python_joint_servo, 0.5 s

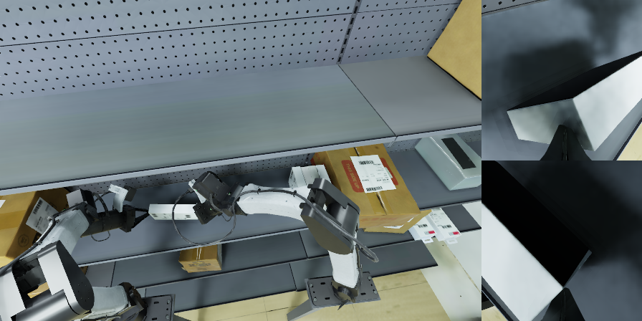R joints 56 112 78 -19 -5 20, 270 116 86, 27 55 -79, 65 -71 -27, 0. L joints 25 80 43 -43 52 44, 274 291 108, 44 -67 -60, -53 -73 43, 0. Camera -96 -7 807, 62 -4 -78, -10 -99 -2
right.servo_j([0.972, 1.960, 1.369, -0.323, -0.089, 0.349])
right.gripper.move(0.000)
left.servo_j([0.437, 1.396, 0.757, -0.745, 0.914, 0.770])
left.gripper.move(0.000)

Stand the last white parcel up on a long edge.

right.servo_j([0.914, 1.850, 1.281, -0.371, -0.276, 0.420])
left.servo_j([0.296, 1.422, 0.798, -0.726, 0.813, 0.495])
